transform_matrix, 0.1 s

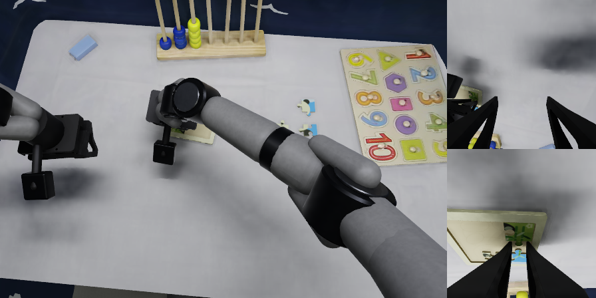R 503 139 15, 27 -5 -96, 18 98 0, 17. L 381 311 124, -1 -17 -98, 0 98 -17, 60. Camera 163 34 777, 33 1 -94, 1 -100 -1
right matrix: -0.947 0.179 0.268 0.503 0.174 0.984 -0.045 0.139 -0.272 0.004 -0.962 0.015; gripper: 0.017
left matrix: -1.000 0.002 -0.015 0.381 0.005 0.985 -0.175 0.311 0.014 -0.175 -0.985 0.124; gripper: 0.060

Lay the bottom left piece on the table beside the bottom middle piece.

right matrix: -0.946 0.182 0.269 0.503 0.176 0.983 -0.045 0.139 -0.273 0.005 -0.962 0.015; gripper: 0.001
